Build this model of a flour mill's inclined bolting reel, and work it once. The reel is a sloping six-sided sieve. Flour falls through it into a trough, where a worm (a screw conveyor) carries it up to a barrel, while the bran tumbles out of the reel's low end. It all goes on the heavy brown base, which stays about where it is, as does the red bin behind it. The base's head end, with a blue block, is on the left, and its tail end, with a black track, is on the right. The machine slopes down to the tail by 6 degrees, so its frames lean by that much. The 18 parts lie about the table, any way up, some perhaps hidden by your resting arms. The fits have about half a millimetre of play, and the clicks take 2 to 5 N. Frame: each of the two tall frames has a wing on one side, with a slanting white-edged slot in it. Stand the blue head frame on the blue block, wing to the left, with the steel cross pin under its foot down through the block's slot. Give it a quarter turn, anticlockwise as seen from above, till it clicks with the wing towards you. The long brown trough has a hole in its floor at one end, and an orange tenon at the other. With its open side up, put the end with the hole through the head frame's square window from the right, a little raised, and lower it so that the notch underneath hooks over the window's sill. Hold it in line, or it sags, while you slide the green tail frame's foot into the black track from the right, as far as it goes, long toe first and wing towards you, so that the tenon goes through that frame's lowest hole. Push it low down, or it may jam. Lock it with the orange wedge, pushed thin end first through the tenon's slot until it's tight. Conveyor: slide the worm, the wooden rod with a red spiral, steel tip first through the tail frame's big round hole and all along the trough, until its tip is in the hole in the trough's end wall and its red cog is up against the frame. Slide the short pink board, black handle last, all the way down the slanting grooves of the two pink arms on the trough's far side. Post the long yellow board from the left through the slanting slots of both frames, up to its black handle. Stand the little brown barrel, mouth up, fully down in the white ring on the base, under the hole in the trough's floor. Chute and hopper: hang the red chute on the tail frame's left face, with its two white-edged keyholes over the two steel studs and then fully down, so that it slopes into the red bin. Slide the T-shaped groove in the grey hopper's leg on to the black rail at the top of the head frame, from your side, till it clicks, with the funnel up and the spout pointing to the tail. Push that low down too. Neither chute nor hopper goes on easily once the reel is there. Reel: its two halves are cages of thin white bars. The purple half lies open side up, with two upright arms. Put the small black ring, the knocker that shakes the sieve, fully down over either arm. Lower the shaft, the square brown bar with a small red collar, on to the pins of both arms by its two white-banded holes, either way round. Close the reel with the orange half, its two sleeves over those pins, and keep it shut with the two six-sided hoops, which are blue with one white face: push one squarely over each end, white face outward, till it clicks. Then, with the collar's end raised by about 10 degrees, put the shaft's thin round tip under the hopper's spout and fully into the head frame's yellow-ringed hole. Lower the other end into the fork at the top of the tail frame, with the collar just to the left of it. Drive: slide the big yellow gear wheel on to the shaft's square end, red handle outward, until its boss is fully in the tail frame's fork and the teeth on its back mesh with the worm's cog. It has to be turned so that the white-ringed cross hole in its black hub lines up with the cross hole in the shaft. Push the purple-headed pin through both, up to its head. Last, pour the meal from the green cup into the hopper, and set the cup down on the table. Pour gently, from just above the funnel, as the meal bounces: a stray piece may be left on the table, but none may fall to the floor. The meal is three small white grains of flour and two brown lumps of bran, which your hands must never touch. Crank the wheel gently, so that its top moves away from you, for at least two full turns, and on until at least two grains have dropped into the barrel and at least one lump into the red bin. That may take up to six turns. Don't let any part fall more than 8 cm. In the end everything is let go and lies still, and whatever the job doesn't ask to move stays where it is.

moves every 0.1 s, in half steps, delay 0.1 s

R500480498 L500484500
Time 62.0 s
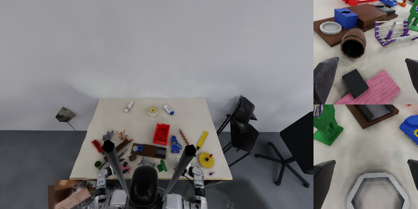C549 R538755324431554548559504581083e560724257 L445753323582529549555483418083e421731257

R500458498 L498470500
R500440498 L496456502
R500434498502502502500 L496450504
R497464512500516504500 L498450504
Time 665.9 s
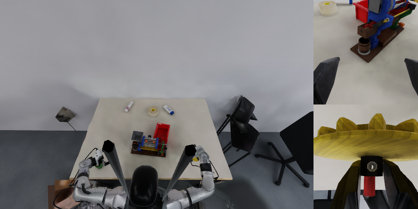C549 R569739341507595529457477587022e565693282 L425724332578532553557498418081e409687274

R432496509502498532490
R424500508500500538490
R412506510500504546490
R414508510500506548490
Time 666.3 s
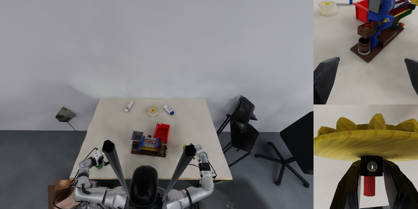C549 R558739342489595529464469588022e565695283 L425724332578532553557498418081e409687274

R421508512500510546490
R425506514498512546490
R431500516496512546490
R435496515494514546490
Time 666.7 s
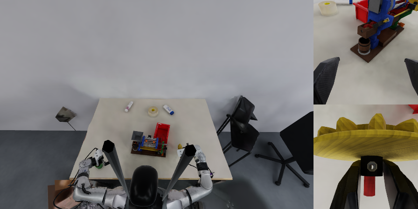C549 R547741344468590530480463591022e564698284 L425724332578532553557498418081e409687274

R445488517490514545490
R447484517488514545490
R449476519488510545490
R451466523488508545490
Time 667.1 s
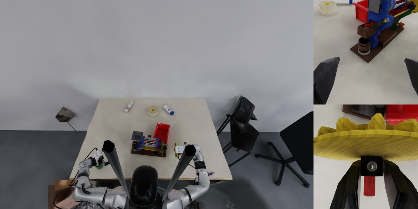C549 R539740347450582528498467594022e562701288 L425724332578532553557498418081e409687274

R451456523488504547490
R453452520488502547490
R469466512494498532490
R480480507499498516490
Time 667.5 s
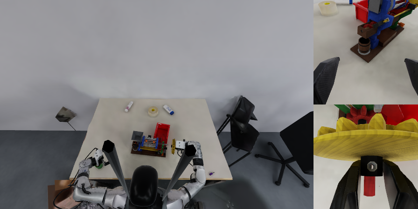C549 R533734350433570524509475596022e559703292 L425724332578532553557498418081e409687274

R488490501502496506490
R484490501504494504490
R484490501504494504490
R484490501502494504490
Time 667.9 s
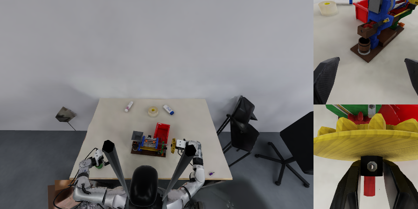C549 R533734350432569524510475596022e558703293 L425724332578532553557498418081e409687274

R486492501502496504490
R492496500
R496498500
hold
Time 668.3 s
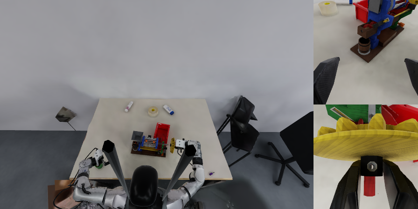C549 R532733350430568524508475596022e558703293 L425724332578532553557498418081e409687274

hold
R496500500
R492502500
R488500501
R490502501
R490504499
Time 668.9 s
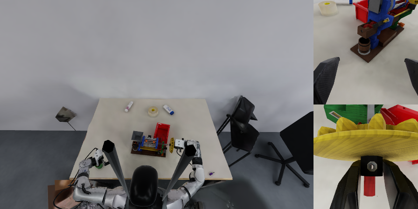C549 R530733351430567524508474596022e558703293 L425724332578532553557498418081e409687274

R490504499
R492504498
R498504498
R500506498
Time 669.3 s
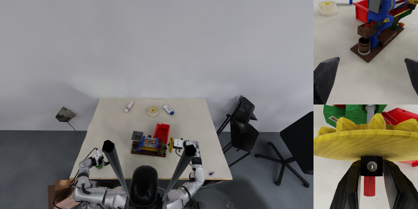C549 R529732351430567524509474596022e558703293 L425724332578532553557498418081e409687274

R500504498
R502504498
R502504498
R502504498
R502504498
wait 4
R498500500
hold
R496500500
